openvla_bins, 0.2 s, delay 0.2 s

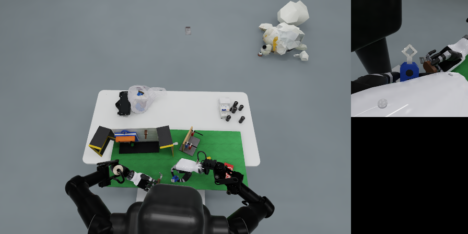R 0 333 1039, -64 76 12, -72 -65 25, 27, tips -56 113 185, -63 165 203, -63 120 151, -83 124 141, -103 129 132. L -103 382 1117, 97 -4 -25, 23 47 85, 29, tips 36 112 188, 38 178 198, 43 126 147, 64 131 139, 85 135 132. Camera 1286, 1 -47 -88

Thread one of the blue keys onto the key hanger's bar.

109 119 135 167 140 95 0 128 128 128 128 128 128 128 128 128 128 128 128 128 128 128 128 128 128 128 128 128 0 128 128 128 128 128 128 128 128 128 128 128 128 128 128 128
